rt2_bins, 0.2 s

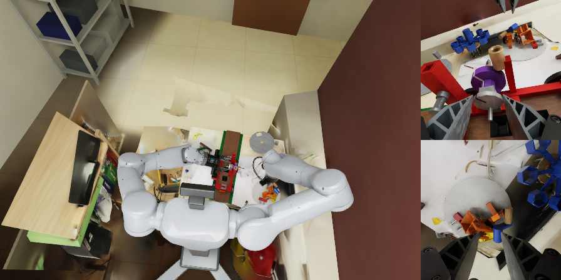R 294 -347 124, -3 -19 -98, 63 -77 13, 25. L 383 -117 79, 6 -88 -48, -96 8 -28, 37. Camera -155 -47 1355, 48 3 -88, 10 -99 2

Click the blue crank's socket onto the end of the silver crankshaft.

0 125 123 125 126 131 129 176 128 128 128 128 128 128 255
